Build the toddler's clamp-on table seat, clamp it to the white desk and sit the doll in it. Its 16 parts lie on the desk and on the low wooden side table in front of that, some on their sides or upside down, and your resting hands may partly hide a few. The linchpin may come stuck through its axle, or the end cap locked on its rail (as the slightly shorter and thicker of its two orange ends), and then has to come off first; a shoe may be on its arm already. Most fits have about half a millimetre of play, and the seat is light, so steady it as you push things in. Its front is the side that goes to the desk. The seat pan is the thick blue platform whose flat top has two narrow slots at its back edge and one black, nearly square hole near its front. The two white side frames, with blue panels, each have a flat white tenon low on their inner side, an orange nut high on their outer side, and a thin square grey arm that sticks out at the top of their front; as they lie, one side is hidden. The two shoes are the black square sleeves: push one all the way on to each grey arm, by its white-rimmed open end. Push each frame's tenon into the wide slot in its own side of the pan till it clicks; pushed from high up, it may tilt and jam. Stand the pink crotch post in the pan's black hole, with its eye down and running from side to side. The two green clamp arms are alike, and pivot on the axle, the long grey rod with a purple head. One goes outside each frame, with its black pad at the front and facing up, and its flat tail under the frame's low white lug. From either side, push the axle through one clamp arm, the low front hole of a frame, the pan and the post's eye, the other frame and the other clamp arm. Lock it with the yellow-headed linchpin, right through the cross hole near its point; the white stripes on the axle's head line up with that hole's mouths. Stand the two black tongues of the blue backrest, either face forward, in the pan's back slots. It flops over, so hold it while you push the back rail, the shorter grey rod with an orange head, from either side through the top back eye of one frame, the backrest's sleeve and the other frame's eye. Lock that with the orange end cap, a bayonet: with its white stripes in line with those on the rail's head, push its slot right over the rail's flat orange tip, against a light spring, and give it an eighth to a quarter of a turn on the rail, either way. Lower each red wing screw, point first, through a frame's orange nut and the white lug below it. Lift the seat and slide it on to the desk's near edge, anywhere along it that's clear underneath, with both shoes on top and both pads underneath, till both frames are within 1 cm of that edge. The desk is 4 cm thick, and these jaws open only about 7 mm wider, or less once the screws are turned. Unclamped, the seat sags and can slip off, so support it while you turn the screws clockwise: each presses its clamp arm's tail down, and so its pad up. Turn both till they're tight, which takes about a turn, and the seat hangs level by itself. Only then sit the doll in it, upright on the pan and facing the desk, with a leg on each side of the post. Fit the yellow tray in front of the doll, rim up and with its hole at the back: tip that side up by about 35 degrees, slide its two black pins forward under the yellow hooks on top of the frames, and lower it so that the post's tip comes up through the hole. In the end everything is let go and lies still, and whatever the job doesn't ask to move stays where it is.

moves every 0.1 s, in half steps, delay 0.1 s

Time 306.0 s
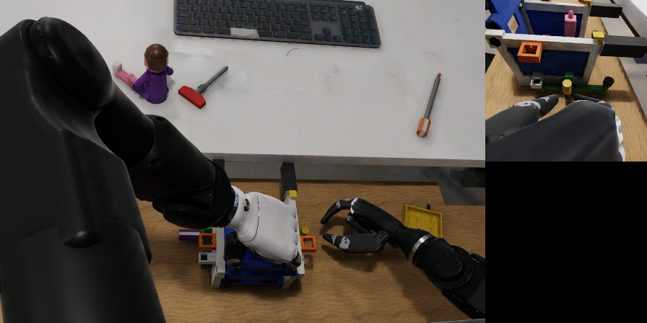C554 R557698359413550499496495600019e626650288 L527679333504600496600496501064e465589330

L500508498
L500508498
L502506498
L502508498
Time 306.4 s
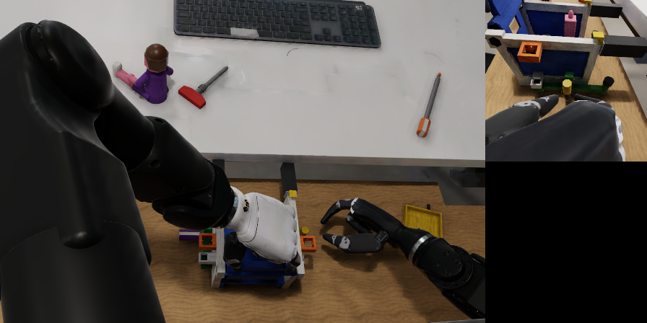C554 R557698359413550499496495600019e626650288 L527680333504600496600496501064e465589330

L500508500
L500510500
L498510500e494514498
L500508498e494512498
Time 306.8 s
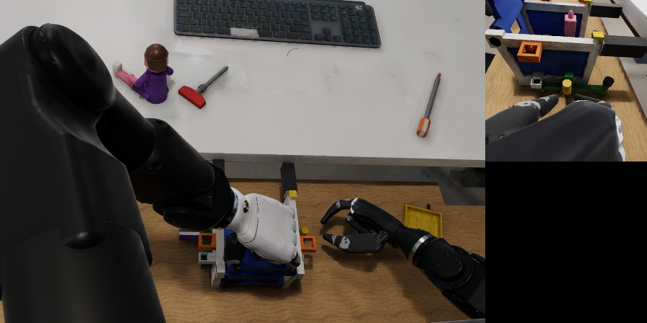C554 R557698359413550499496495600019e626650288 L527681334504600496600496501064e465590330

L500504496
hold
hold
hold
R513482513509494489519
